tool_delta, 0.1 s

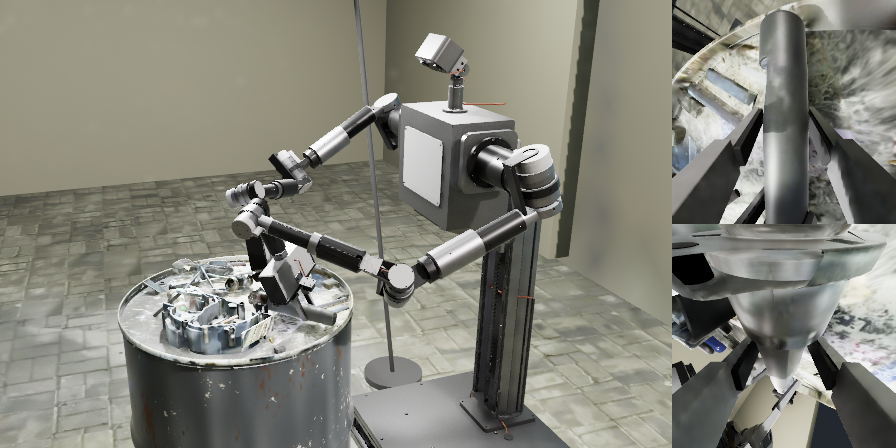R -141 782 1581, 20 82 -53, 34 45 83, 37. L -69 785 1545, 36 92 13, -41 28 -87, 36. Camera 824, 0 34 94, 100 0 0

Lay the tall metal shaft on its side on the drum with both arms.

R501501503500500499463 L500501504501500500464
